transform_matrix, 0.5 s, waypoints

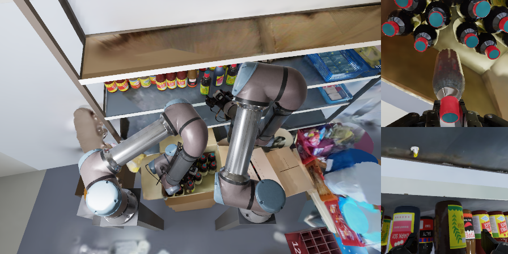R 598 -151 74, 84 39 -38, -42 91 1, 87. L 191 -9 -321, -38 -32 -87, 64 -77 0, 28. Camera -144 -10 980, 50 -1 -87, -1 -100 0
right matrix: -0.345 -0.421 0.839 0.598 -0.153 0.907 0.392 -0.151 -0.926 0.008 -0.378 0.074; gripper: 0.087
left matrix: 0.668 0.639 -0.382 0.191 0.552 -0.769 -0.322 -0.009 -0.499 0.004 -0.867 -0.321; gripper: 0.028

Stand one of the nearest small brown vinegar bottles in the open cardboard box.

right matrix: -0.345 -0.417 0.841 0.640 -0.153 0.909 0.388 -0.126 -0.926 0.005 -0.377 0.075
left matrix: 0.667 0.641 -0.381 0.191 0.555 -0.768 -0.321 -0.008 -0.498 0.002 -0.867 -0.388; gripper: 0.000
